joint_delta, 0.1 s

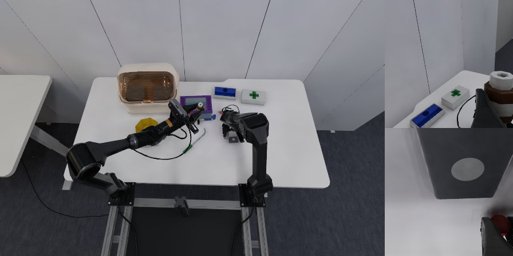R joints 19 125 -64 -47 56 -37, 337 -325 19, 1 -59 -81, 100 2 0, 17. L joints -50 86 -47 8 -34 -1, 285 -55 356, 59 -81 -2, -81 -59 -6, 26. Camera -175 -42 1079, 45 2 -89, 1 -100 -2

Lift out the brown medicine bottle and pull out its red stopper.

R500500500500500500515 L500500500500500500474
